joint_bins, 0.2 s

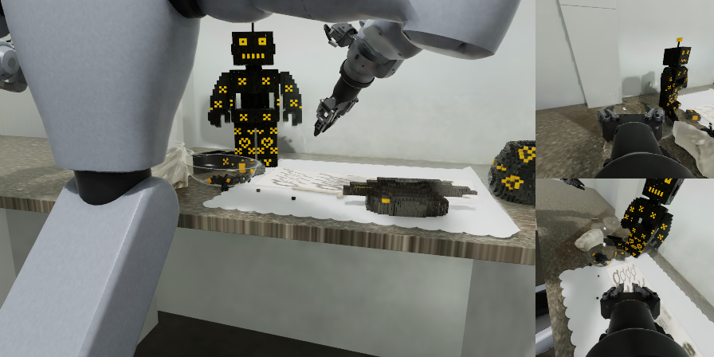R joints -123 32 88 130 29 -25 -52, 341 -300 149, 55 46 -70, 80 -53 28, 25. L joints 100 -62 -73 -135 -40 35 22, 416 330 221, 92 -26 -29, -27 -96 -1, 90. Camera -607 -448 270, 93 27 -24, 28 -96 0

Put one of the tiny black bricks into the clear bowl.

122 113 134 129 116 126 114 67 128 128 128 128 128 128 128 255
